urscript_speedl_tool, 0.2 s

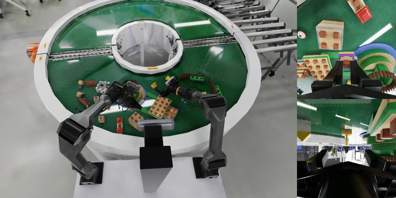R 106 849 693, -69 38 62, -67 1 -75, 85. L -85 783 493, 14 97 22, -84 0 54, 12. Camera 920, 1 82 57, 100 -1 0

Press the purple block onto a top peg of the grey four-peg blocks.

speedl(in_tool([0.000, 0.000, 0.000, 0.00, 0.00, 0.00]), a=5) # right
rq_move(1) # right
speedl(in_tool([0.001, -0.032, 0.024, 0.02, 0.01, 0.08]), a=5) # left
rq_move(255) # left
